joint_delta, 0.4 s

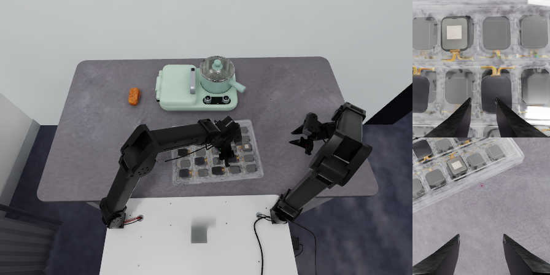R joints -36 98 72 -74 -37 -108, 278 -384 125, 24 56 -79, 92 -39 0, 43. L joints -56 124 94 -35 8 27, 255 -135 47, 7 -42 -91, -100 -9 -3, 24. Camera -145 -11 916, 48 -3 -88, -3 -100 2

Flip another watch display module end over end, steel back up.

R500500500500500500499 L501473464502506492499
